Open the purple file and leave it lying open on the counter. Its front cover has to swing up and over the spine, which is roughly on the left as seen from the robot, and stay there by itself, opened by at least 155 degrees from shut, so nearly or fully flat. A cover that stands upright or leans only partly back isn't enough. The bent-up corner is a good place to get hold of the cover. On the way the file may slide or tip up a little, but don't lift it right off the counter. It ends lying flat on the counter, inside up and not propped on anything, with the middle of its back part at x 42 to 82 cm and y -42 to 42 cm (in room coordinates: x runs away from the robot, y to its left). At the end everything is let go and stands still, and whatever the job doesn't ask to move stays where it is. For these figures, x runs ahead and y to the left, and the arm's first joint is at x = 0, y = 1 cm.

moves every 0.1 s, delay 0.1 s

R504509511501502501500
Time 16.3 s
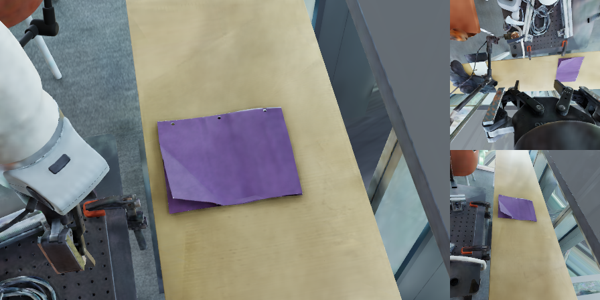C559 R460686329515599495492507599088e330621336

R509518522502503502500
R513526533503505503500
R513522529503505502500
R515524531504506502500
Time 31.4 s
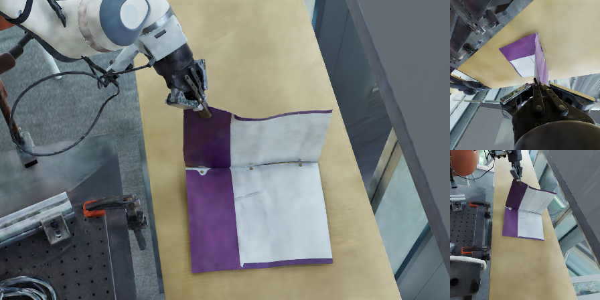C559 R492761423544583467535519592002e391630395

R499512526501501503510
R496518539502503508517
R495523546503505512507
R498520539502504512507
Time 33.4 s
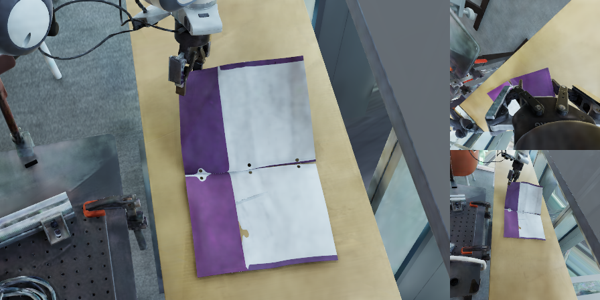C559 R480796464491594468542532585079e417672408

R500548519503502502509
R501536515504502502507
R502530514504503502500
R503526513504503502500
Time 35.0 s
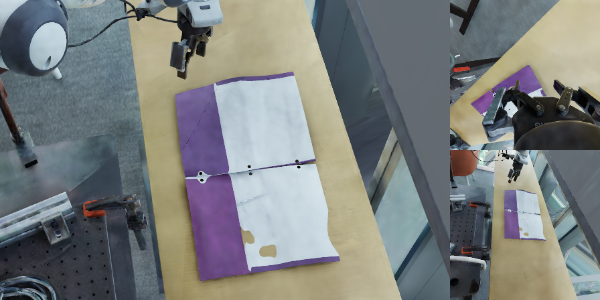C559 R482793480491598481544521587087e419679409

R491486494502499504500
R491496494502499504500
R493498495502499503500
R495497497502499503500
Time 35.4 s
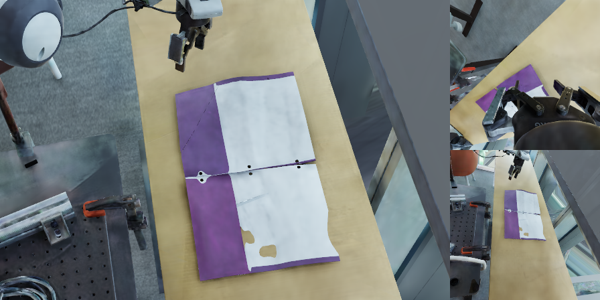C559 R480791479489597480544522587087e418674408

R497495499502499502500
R499495501503500502500
R500497502
hold
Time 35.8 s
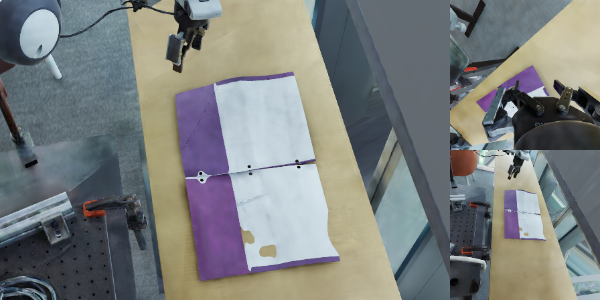C559 R479789478487597482542522588087e418672408

R502502501
R502503501
R501503501
R501502501
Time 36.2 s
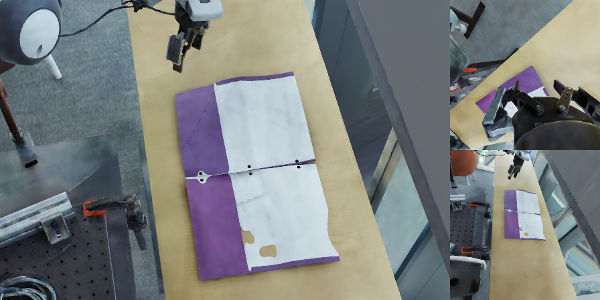C559 R479789478487598483543521588087e419672407

R501502501
R501501501
R501501501
R501501501
R501501501
R501501501
R501501501
R501501501
R501501501
R501501501
R501501501
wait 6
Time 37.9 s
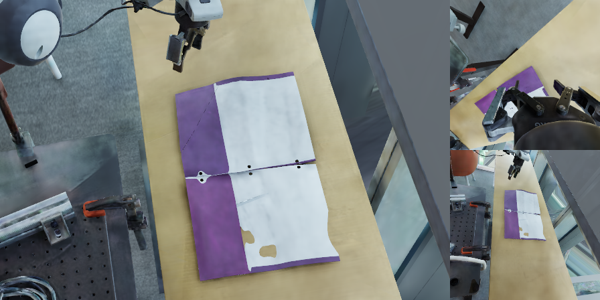C559 R479790479487598483543521588087e419672407

hold
hold
hold
hold
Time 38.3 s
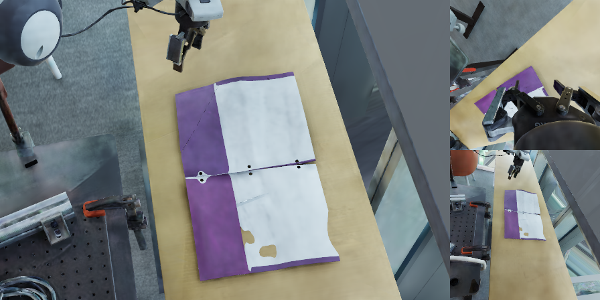C559 R479790479487598483543521588087e419672407

done
